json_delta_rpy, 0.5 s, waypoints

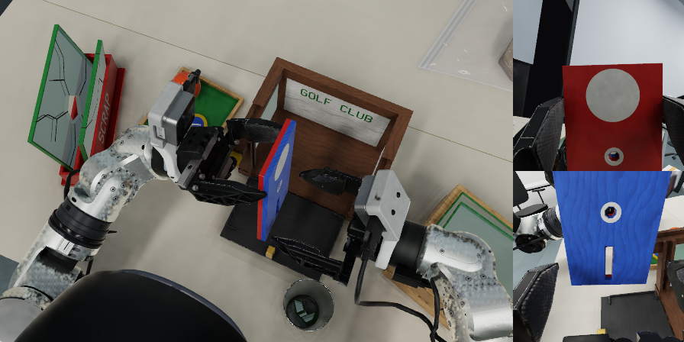R 260 1 157, -10 99 -13, 98 7 -19, 82. L 269 40 227, 15 -87 47, -98 -7 18, 70. Camera 99 -34 681, 32 17 -93, 46 -89 0

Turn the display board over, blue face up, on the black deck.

{"right": {"position": {"x": -2.8, "y": 14.2, "z": -2.7}, "rotation": {"roll": -0.3, "pitch": -0.5, "yaw": 0.4}, "grip": 1.00}, "left": {"position": {"x": 0.2, "y": -0.5, "z": 0.1}, "rotation": {"roll": 0.1, "pitch": -0.3, "yaw": 0.1}, "grip": 0.71}}
